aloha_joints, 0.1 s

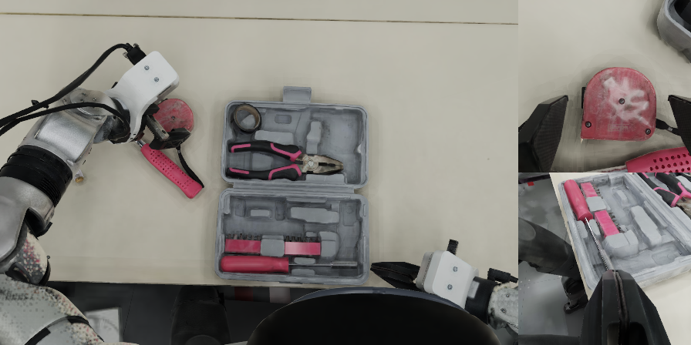R joints -34 -81 96 -9 40 -39 11, 154 -97 51, 27 85 -44, 95 -31 -1, 0. L joints -54 56 -62 30 -50 23 -35, 347 188 33, 41 -41 -81, -71 -70 -1, 72. Camera 76 46 728, 27 2 -96, 7 -100 0
[-0.936, 0.981, -1.074, 0.532, -0.870, 0.394, -0.608, 0.89, -0.600, -1.422, 1.668, -0.150, 0.692, -0.682, 0.192, 0.00]

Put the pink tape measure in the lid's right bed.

[-0.919, 0.938, -1.089, 0.604, -0.840, 0.342, -0.618, 0.86, -0.600, -1.422, 1.668, -0.150, 0.692, -0.682, 0.192, 0.00]
